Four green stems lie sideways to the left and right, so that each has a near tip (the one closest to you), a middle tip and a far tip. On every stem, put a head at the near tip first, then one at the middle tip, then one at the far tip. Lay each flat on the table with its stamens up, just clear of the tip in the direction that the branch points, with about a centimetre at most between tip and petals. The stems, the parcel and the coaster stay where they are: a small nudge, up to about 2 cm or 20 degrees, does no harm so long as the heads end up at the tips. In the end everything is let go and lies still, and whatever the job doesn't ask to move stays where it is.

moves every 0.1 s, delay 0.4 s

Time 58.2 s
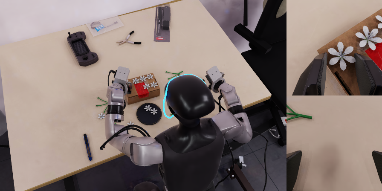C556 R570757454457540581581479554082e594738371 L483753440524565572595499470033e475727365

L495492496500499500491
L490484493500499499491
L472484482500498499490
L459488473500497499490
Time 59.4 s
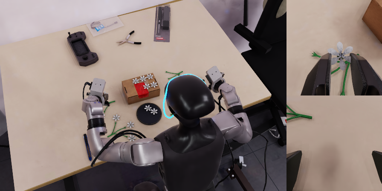C556 R570757454457540581581479554082e594738371 L457753423519567572597499476022e464725350

L486505495
L493500498
L497498500
L498498500
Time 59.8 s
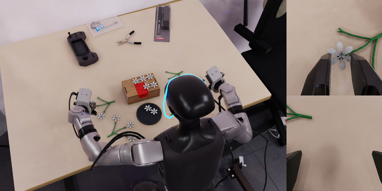C556 R570757454457540581581479554082e594738371 L445759416518565574598498478022e462724346

L498497500
L498497501
L498498500
L498498500
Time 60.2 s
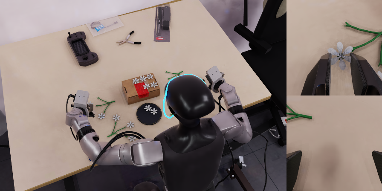C556 R570757454457540581581479554082e594738371 L442760416518565574598498479022e462724346

L498499500
hold
hold
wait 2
L500507504
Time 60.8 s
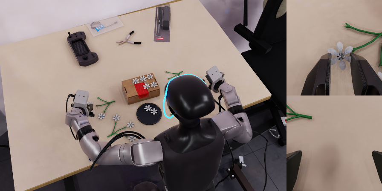C556 R570757454457540581581479554082e594738371 L442759416517565574598498479022e462724346

L501514507
L501519506
L502521503
L502517501
L503513501
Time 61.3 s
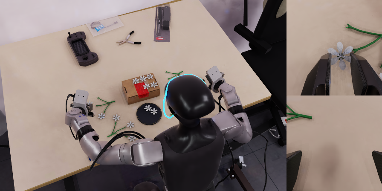C556 R570757454457540581581479554082e594738371 L442760417517564575598499479022e462724347

L502508500
L502505500
L503503501
L503503501
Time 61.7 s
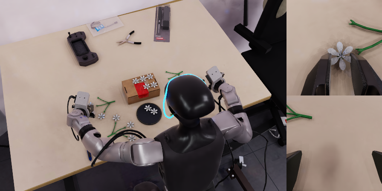C556 R570757454457540581581479554082e594738371 L442765418517564575598498479022e464725351

L504502501
L503503500
L503502501
L501502500
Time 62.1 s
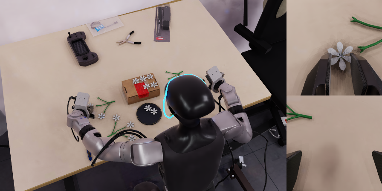C556 R570757454457540581581479554082e594738371 L442766418517564575598499479022e464725351

hold
hold
hold
L500500500500500500514
